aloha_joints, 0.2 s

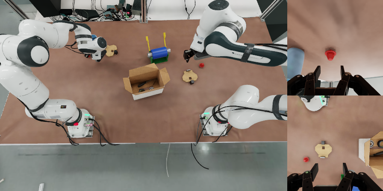R joints 61 -30 -21 -137 -11 105 -146, 311 -294 329, -5 -6 -100, -23 97 -4, 65. L joints -1 19 -17 -130 73 128 44, 551 499 91, 31 61 -73, -88 48 2, 55. Camera -151 9 1051, 30 1 -95, -1 -100 -1
[-0.015, 0.335, -0.304, -2.264, 1.282, 2.239, 0.771, 0.61, 1.060, -0.518, -0.360, -2.391, -0.191, 1.830, -2.547, 0.73]

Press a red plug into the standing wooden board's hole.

[-0.003, 0.364, -0.290, -2.248, 1.312, 2.282, 0.747, 0.62, 1.060, -0.518, -0.360, -2.391, -0.191, 1.830, -2.547, 0.73]
